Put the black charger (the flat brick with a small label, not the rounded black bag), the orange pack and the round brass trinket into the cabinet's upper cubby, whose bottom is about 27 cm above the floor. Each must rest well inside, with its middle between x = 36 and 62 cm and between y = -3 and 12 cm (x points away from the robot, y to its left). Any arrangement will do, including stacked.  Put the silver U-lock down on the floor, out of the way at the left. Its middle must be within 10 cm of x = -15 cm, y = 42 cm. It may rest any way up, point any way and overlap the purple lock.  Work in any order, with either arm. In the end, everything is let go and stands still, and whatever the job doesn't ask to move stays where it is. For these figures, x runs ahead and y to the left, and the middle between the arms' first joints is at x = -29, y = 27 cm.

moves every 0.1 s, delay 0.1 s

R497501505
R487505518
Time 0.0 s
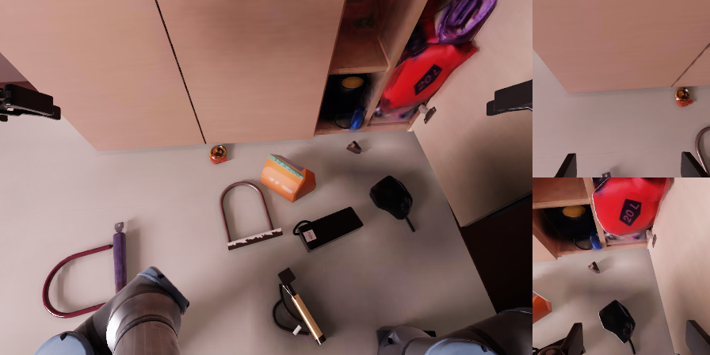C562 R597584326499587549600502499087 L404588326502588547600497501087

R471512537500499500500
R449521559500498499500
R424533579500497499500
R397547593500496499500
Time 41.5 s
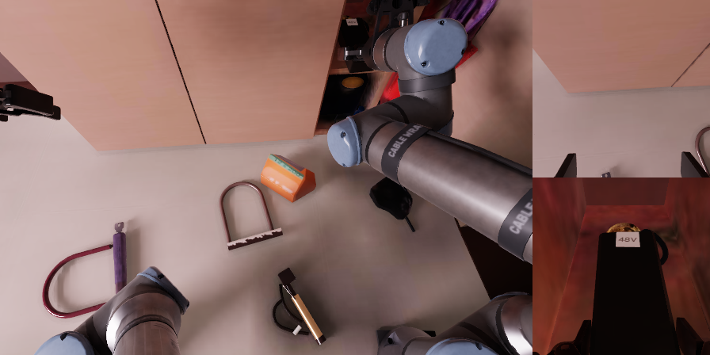C562 R557615402493563578600500508074 L404588326502588547600497501087

R501494481
R501494479
R501494479
R501494478
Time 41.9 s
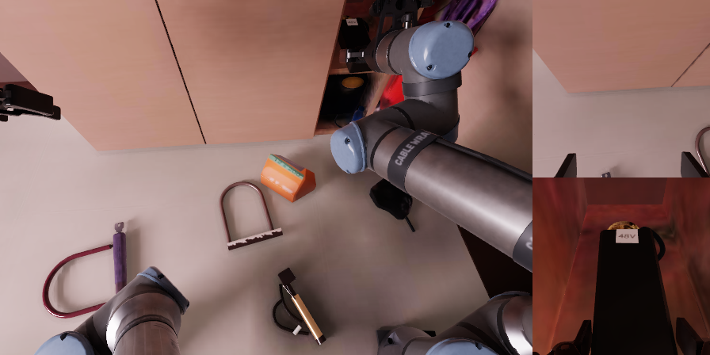C562 R558614398493563578600500508074 L404588326502588547600497501087

R501495479
R501496483
R501496484
R501496485
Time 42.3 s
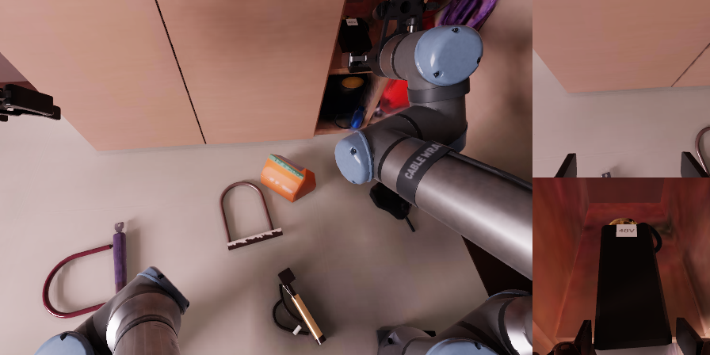C562 R558612393493563578600500508074 L404588326502588547600497501087

R501496486
R501493486
R500491485
R500488485
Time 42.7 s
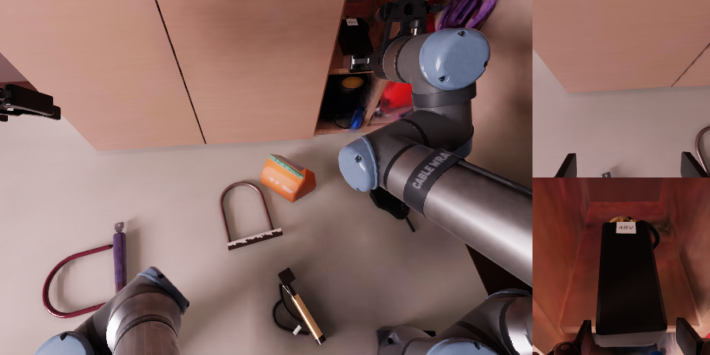C562 R558611390493563578600500508074 L404588326502588547600497501087

R500486485
R501485485
R501485485
R501488489
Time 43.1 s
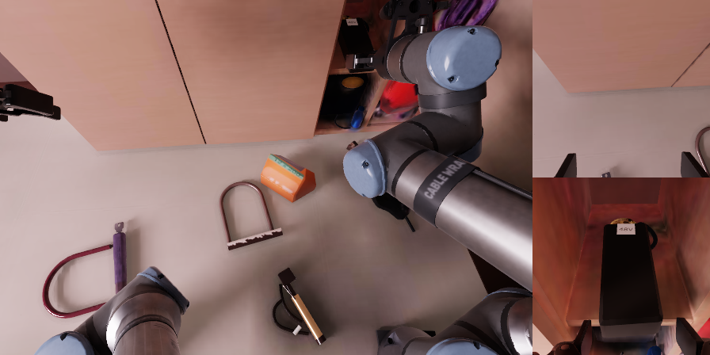C562 R559608387493563578600500508074 L404588326502588547600497501087

R500492492
R500496495
R500498497
R500499498
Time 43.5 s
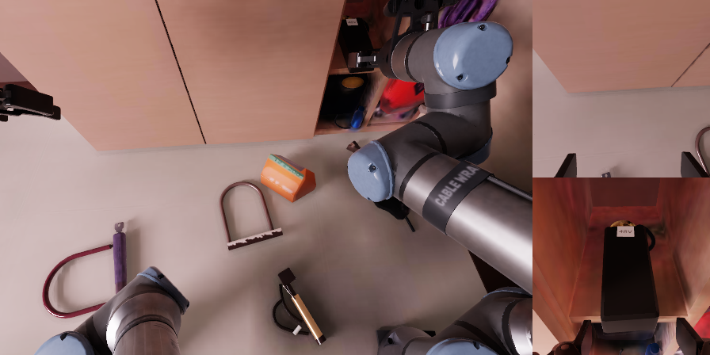C562 R559606385493563578600500508074 L404588326502588547600497501087

hold
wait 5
R494509497499496499500
R477533488497487498500
R454564472494473496500
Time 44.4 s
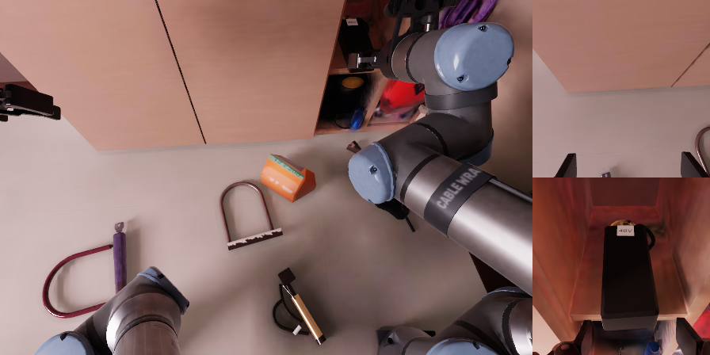C562 R559606384493563577600500509074 L404588326502588547600497501087

R433596450491459495500
R441583454492464495500
R434595433492455496500
R433597415493450497500
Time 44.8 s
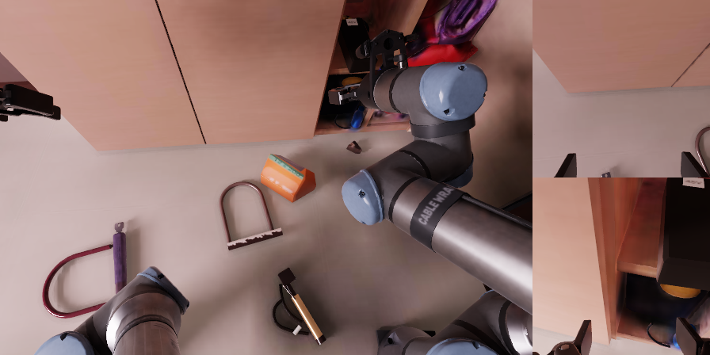C562 R546624375476568569594498535074 L404588326502588547600497501087

R447577427495459498500
R449575415496456499500
R458564414497459501500
R467551424498465501500
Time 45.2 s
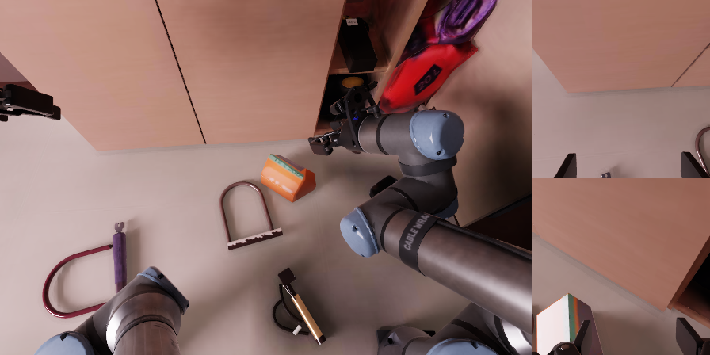C562 R532644357455572553575498566074 L404588326502588547600497501087

R477535444499475501500
R487521464499485501500
R493511481500492501500
R497505491500496500500
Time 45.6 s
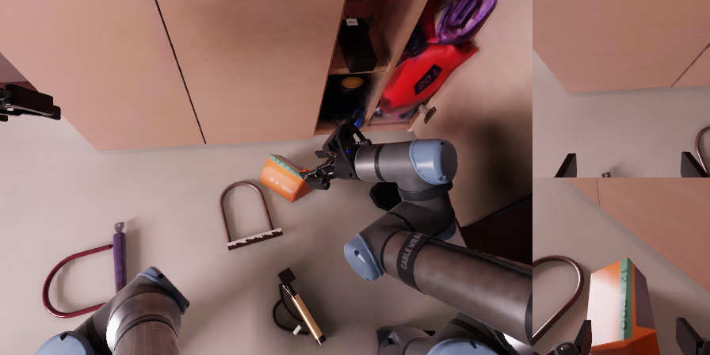C562 R526654342443572540558500582074 L404588326502588547600497501087

R498502496
R499501498
hold
hold
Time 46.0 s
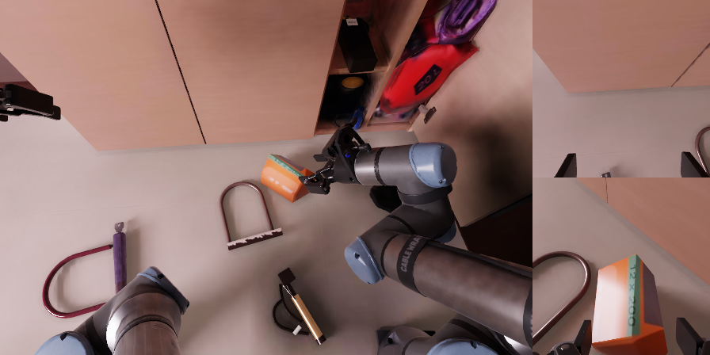C562 R525655340442572539556500583074 L404588326502588547600497501087

hold
hold
R500505501500500500513
R500511501500500501513
R500516501500500501513
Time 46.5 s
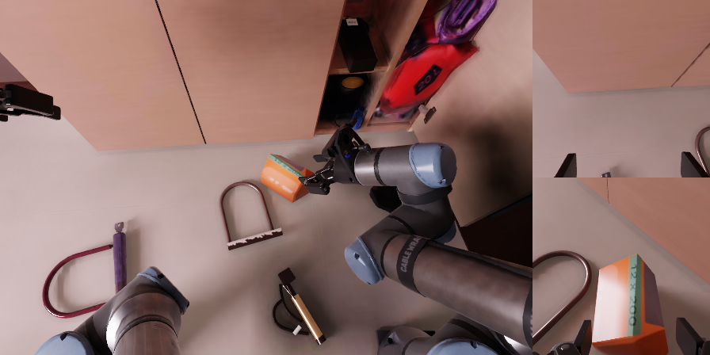C562 R525656340442572538555500583074 L404588326502588547600497501087

R500520501500500501513
R499522501500500500500
R498522501501501499500
R497522501502501498500
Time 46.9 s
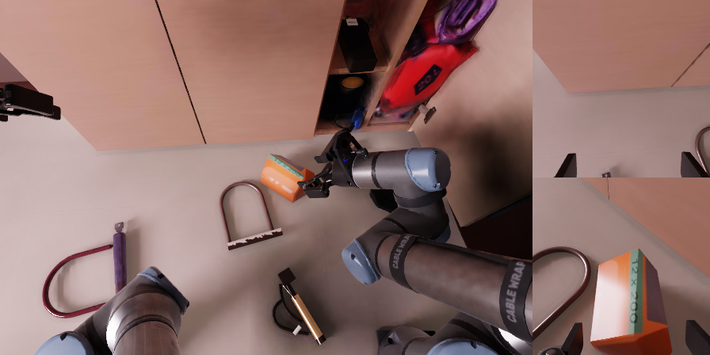C562 R525660340442572538555500584087 L404588326502588547600497501087

R495522501503501498500
R494522502504500497500
R493522502505500497500
R492522502506500496500
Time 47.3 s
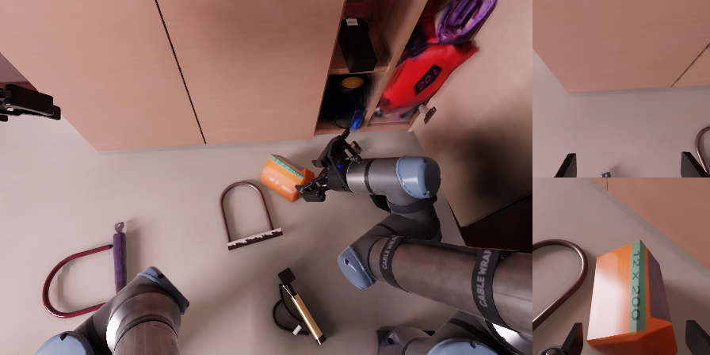C562 R524665341443572540555497583087 L404588326502588547600497501087

R492522502506500496500
R494522502505500497500
R495522501504500498500
R498520502
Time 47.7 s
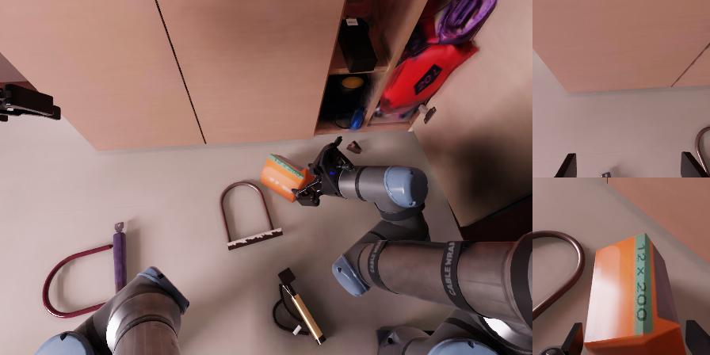C562 R522671341445572543555492583087 L404588326502588547600497501087

R500519503
R502515504
R503513506
R504510506498501502500
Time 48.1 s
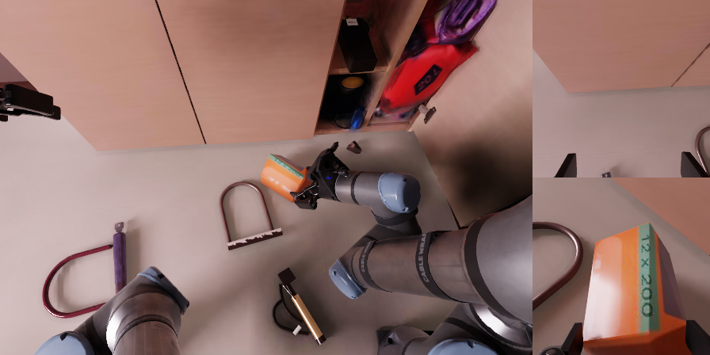C562 R522675341446571544555490583087 L404588326502588547600497501087

R503509506495501503500
R503508505493501505500
R503508504491500506500
R502507502492500505500
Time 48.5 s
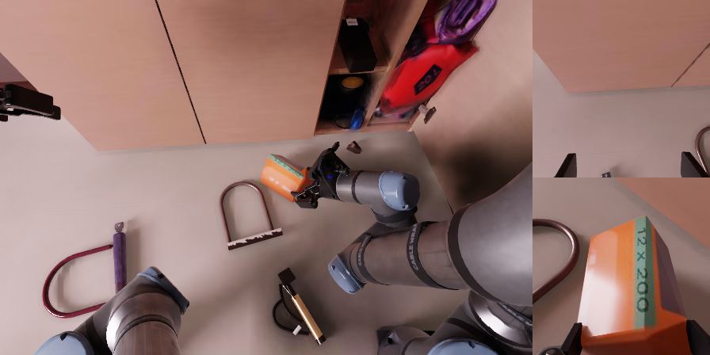C562 R522677342444572542555494583087 L404588326502588547600497501087

R501506501495500503500
R500504500497500502460
R500503500498501501460
R500502500499501500460
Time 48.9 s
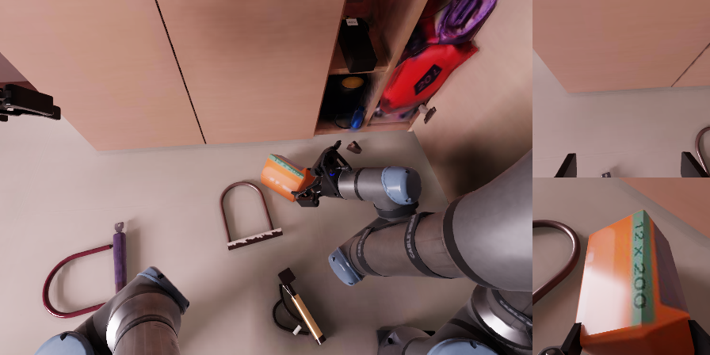C562 R522679343442572538555500584087 L404588326502588547600497501087

hold
R501501501500501500460
R501501501500500500460
R501501501500500500460
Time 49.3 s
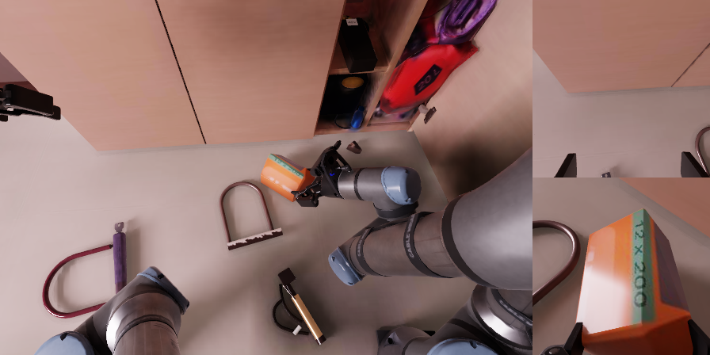C562 R522679343442572538555500583084 L404588326502588547600497501087

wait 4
R500496500
R500492500
R500487499
R499483500
R499480499
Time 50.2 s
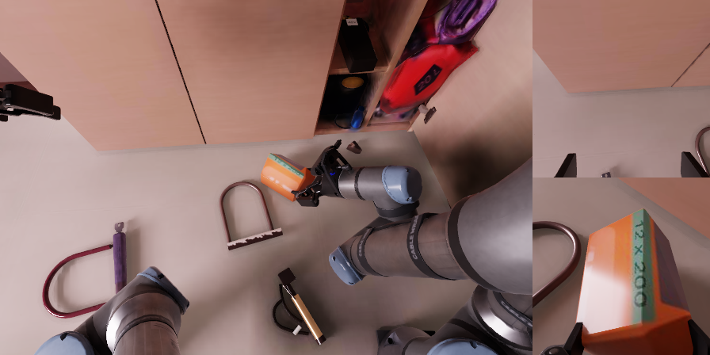C562 R522678342442572538555500583084 L404588326502588547600497501087

R500479500
R500478500
R500478500
R500477501
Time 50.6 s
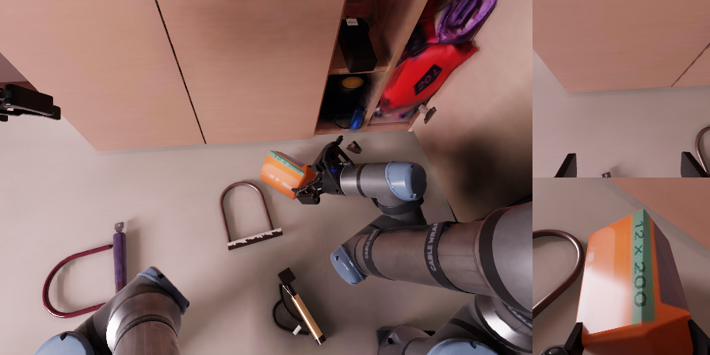C562 R522673342442572538555500583084 L404588326502588547600497501087

R500477501
R500482501
R500487501
R500492501
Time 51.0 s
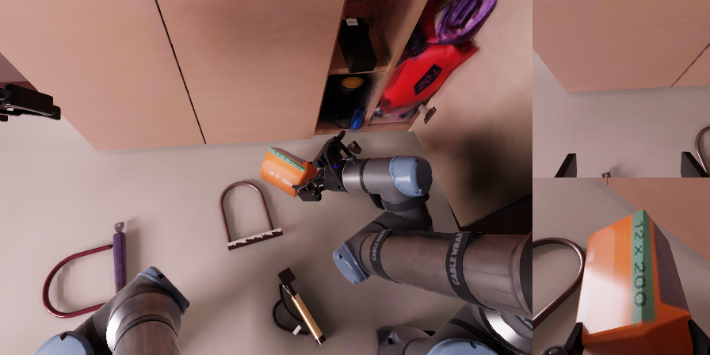C562 R522668342442572538555500583084 L404588326502588547600497501087

R500495502
R499497502
R500499501
R500500501
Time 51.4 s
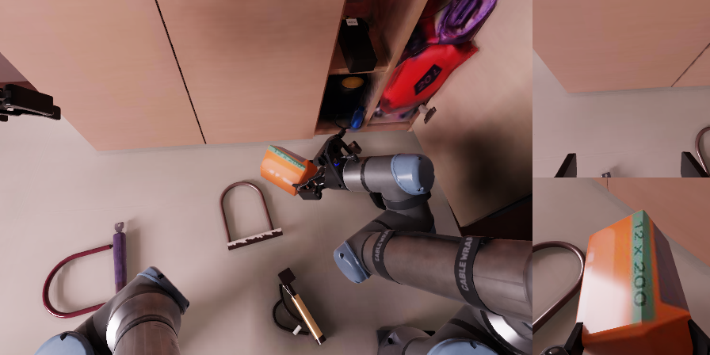C562 R522666342442572538555500583084 L404588326502588547600497501087

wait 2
R501498502500502500490
R503490506500505499490
R507477511501511498490
R511459517502517497490
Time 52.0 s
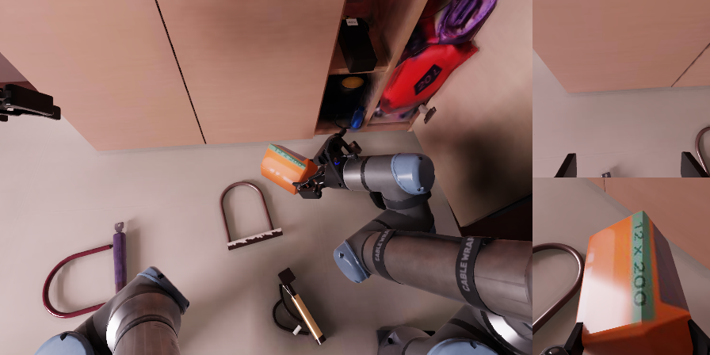C562 R523666343443572540557500582084 L404588326502588547600497501087

R518440521504524497490
R527422522506530498490
R537406520508535499490
R547393515510538502490
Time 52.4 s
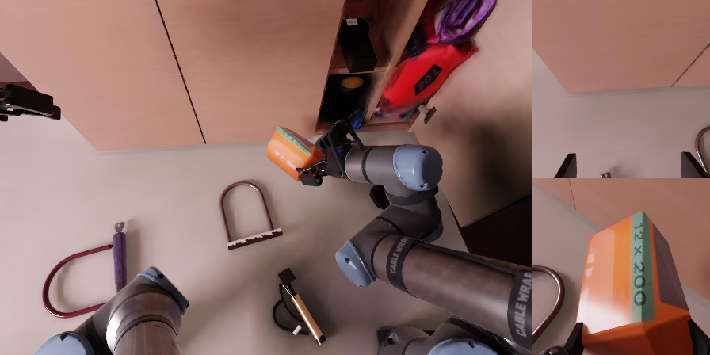C562 R526653348453572551571496571084 L404588326502588547600497501087

R558385508512540504490
R547410503510531504490
R554409497512531506490
R559410491513530508490
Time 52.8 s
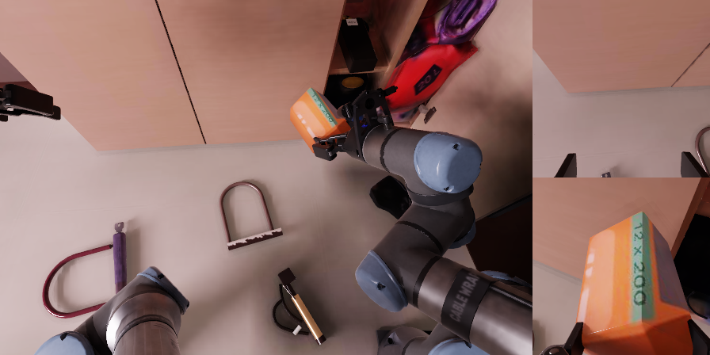C562 R538628351470566569589493545084 L404588326502588547600497501087

R565409487514530509490
R566413484514528510490
R561425484513524509490
R548443486510518507490
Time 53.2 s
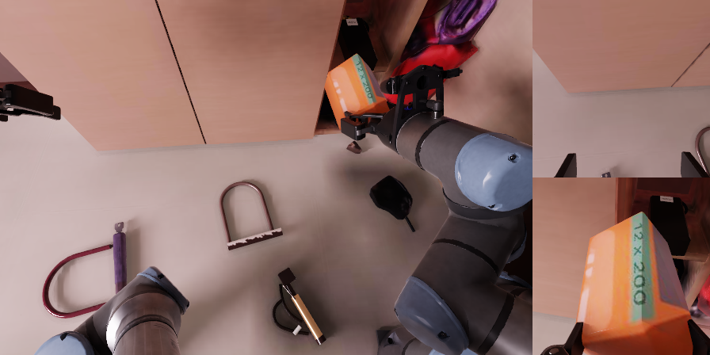C562 R552607349485556581598496521084 L404588326502588547600497501087

R532463490507512505490
R519479494504507503490
R510489497502503501490
R504495498
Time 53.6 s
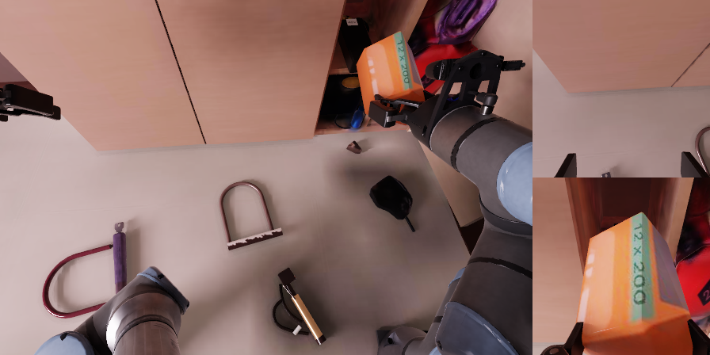C562 R562596347492550586600500509084 L404588326502588547600497501087

R502498499
hold
hold
hold
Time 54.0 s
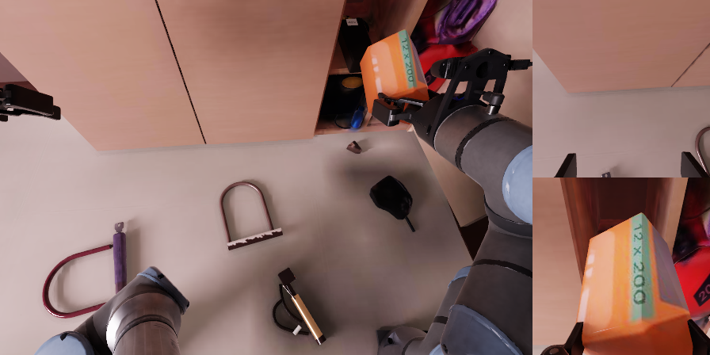C562 R563595346493549587600500508084 L404588326502588547600497501087

hold
R499501506
R498501512
R498502517
R498502521
R498502523
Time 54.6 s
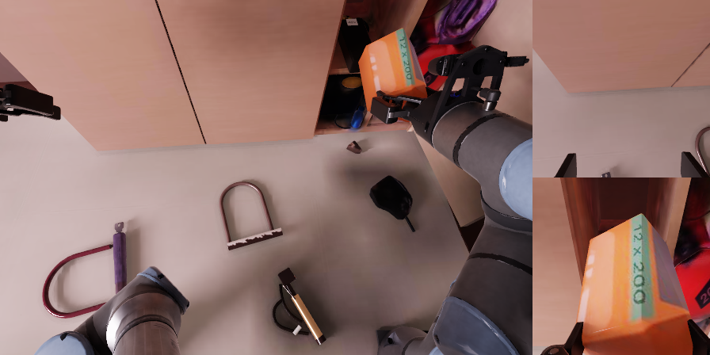C562 R562595348493549587600499509084 L404588326502588547600497501087

R498502524
R498502524
R498502524
R498502525
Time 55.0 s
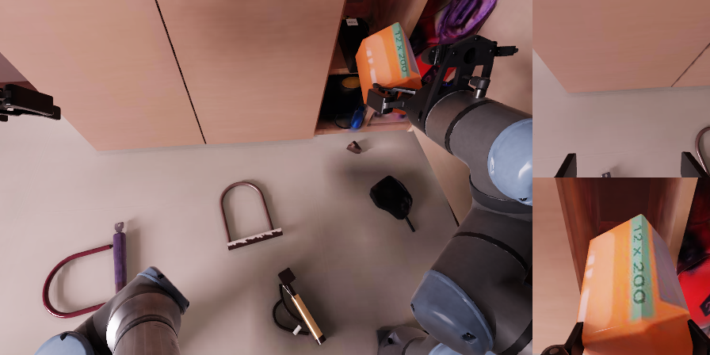C562 R562596354493549587600499509084 L404588326502588547600497501087

R498502525
R499502525
R499502525
R499503524
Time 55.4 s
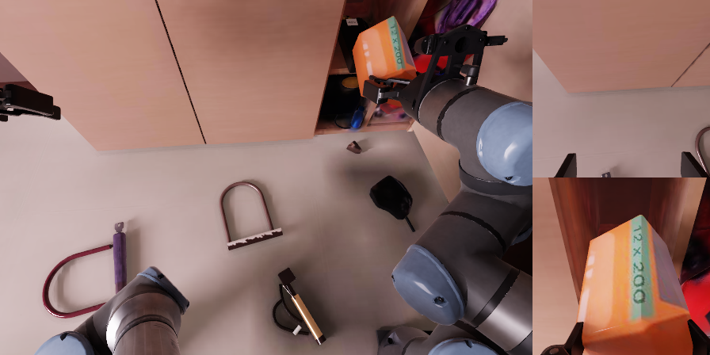C562 R561596360493549587600499509084 L404588326502588547600497501087

R499503524
R498503524
R498502525
R498502525
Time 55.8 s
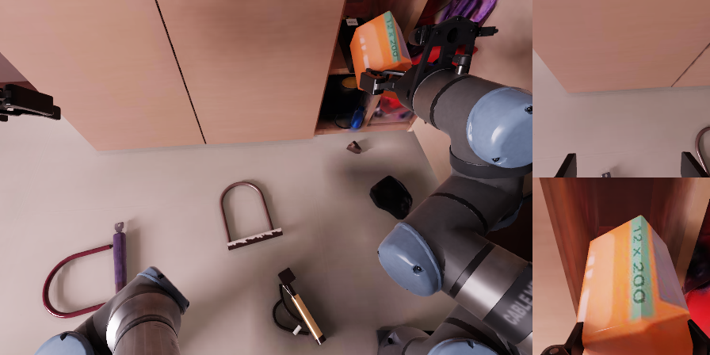C562 R560597365493549587600499509084 L404588326502588547600497501087

R498502525
R499502525499500501490
R499502525
R499502524
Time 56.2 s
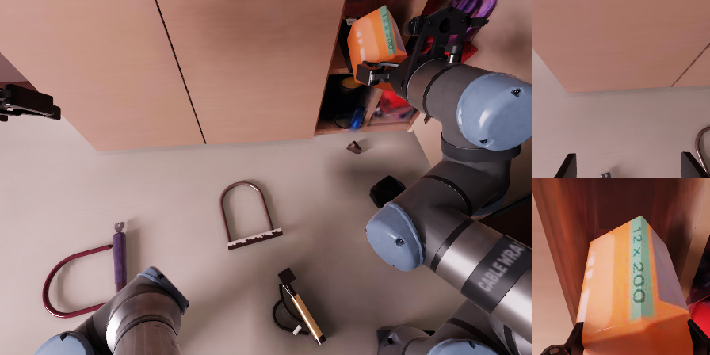C562 R560597371492550586600500509084 L404588326502588547600497501087

R499502524
R499501524
R499501525
R499500525
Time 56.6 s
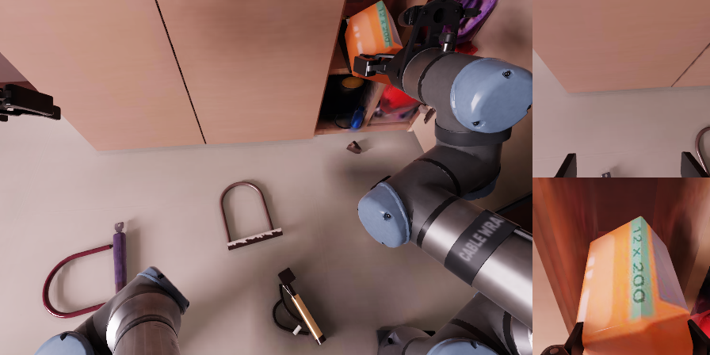C562 R559598377492550586600500509084 L404588326502588547600497501087

R499500525
R499500525
R499500525
R499500525
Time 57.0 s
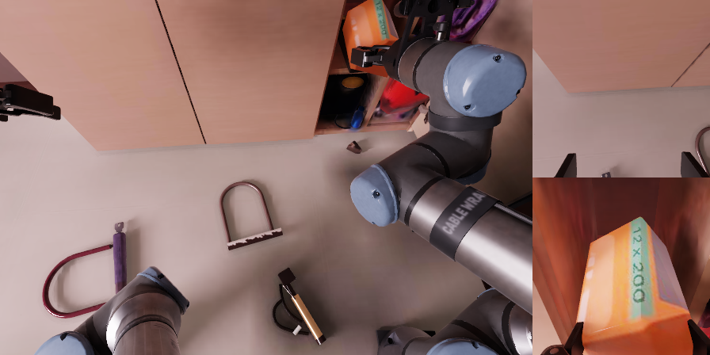C562 R559598383492550586600500509084 L404588326502588547600497501087

R499500524
R499500524
R499501524
R499501525
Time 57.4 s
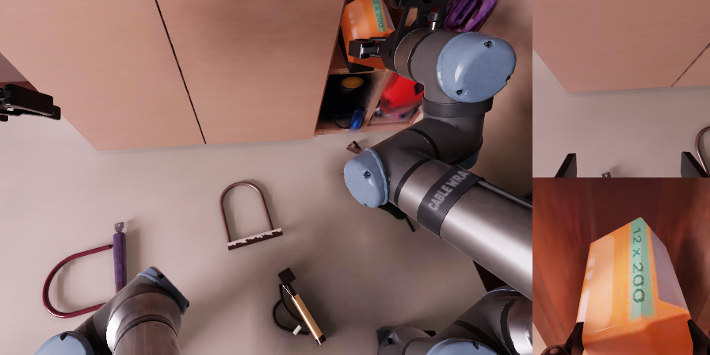C562 R558598388492550586600500509084 L404588326502588547600497501087

R499501525
R499500525
R499500525
R499501524
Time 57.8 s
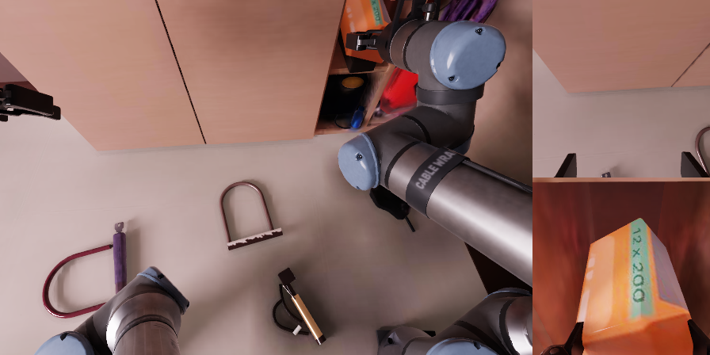C562 R558598394492550586600500509084 L404588326502588547600497501087

R499501524
R499504521
R500505518
R500507514
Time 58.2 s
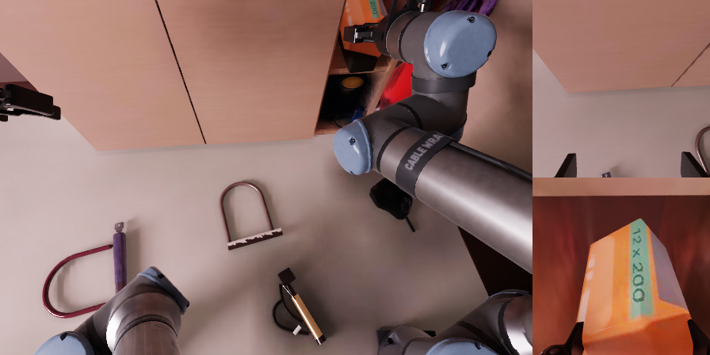C562 R557598399492550586600500509084 L404588326502588547600497501087

R500508511
R500507507500500500514
R501505505
R501503503
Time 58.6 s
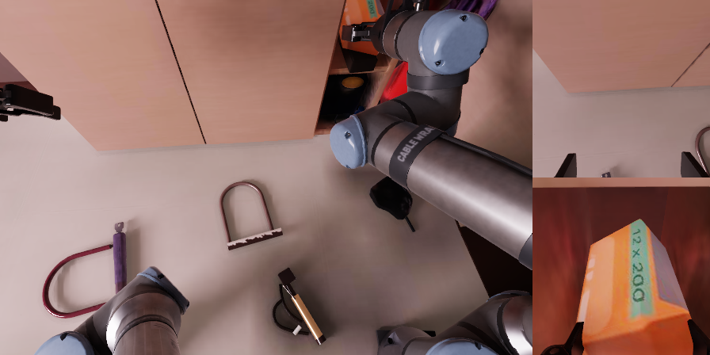C562 R557599402492550586600500509084 L404588326502588547600497501087

R501502502
R501502501
hold
hold
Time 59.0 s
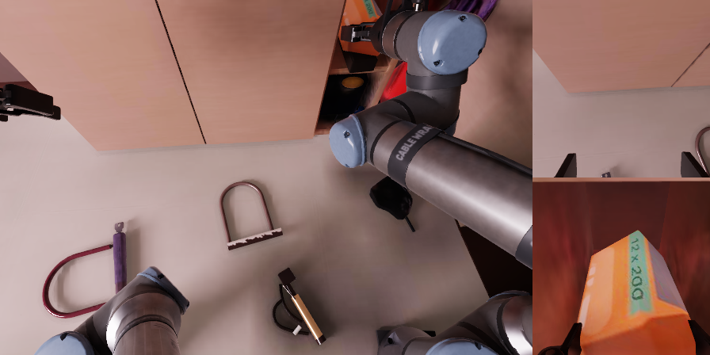C562 R557600403492550586600500509087 L404588326502588547600497501087

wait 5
R500504496500499498500
R500508492500498496500
R500512487501497493500
R500514484501496492500
R499515483501495491500
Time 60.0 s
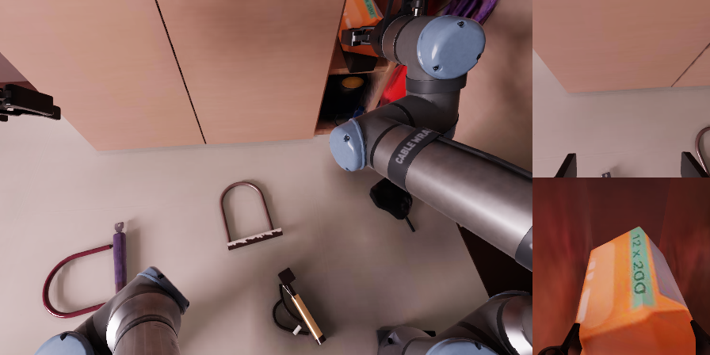C562 R557601401492550586599498510087 L404588326502588547600497501087

R499516482501495491500
R499516482500494491500
R500516482500495491500
R500511486500496493500
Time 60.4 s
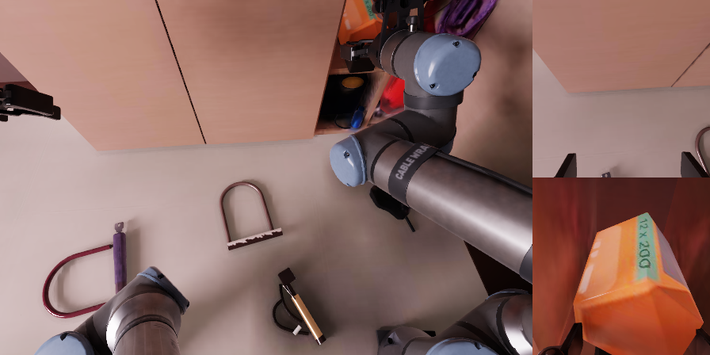C562 R557605397493550586599490514087 L404588326502588547600497501087

R500507486501497495500
R500503485501498497500
R500501486
R500497484
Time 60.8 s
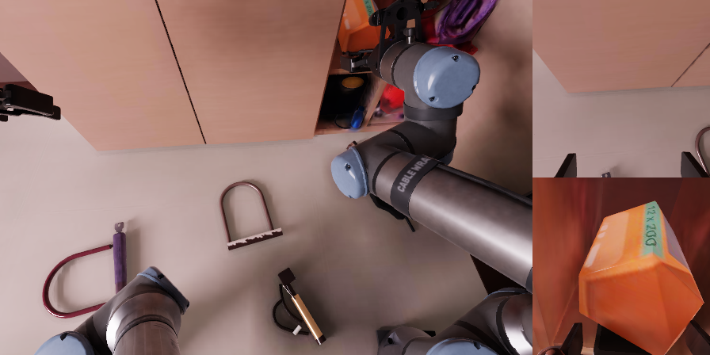C562 R558608394493550586598486517087 L404588326502588547600497501087

R501494483
R501489482
R501486482
R501484483
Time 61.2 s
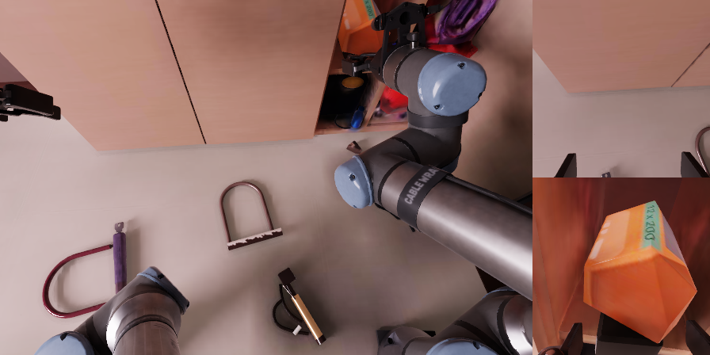C562 R558606390492550586597485517087 L404588326502588547600497501087

R501483484
R500487488
R500491491
R500494495
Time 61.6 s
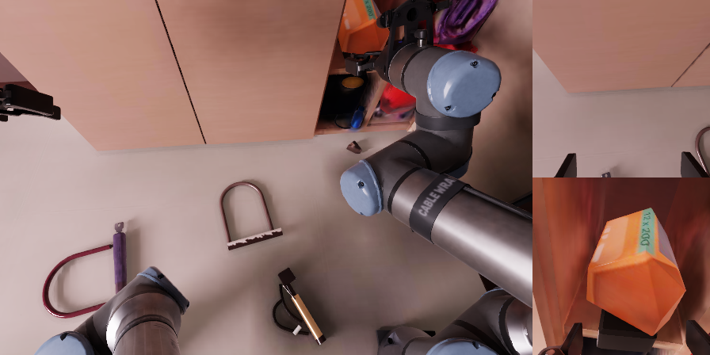C562 R558603387492550586597485517087 L404588326502588547600497501087

R500497497
R499498498
hold
hold
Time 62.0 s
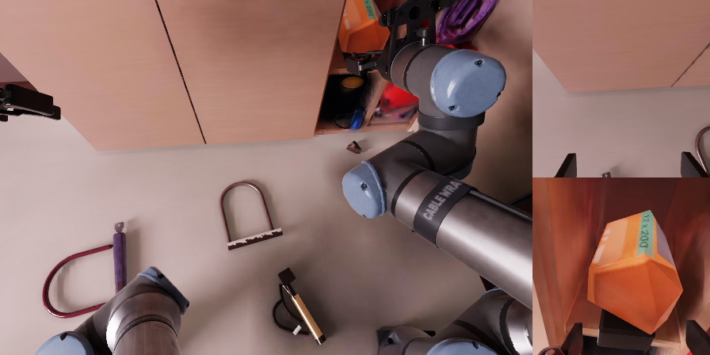C562 R558602386492550586597485517087 L404588326502588547600497501087

hold
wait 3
R484518490496494496500
R445561459488478485500
R405614413479457471500
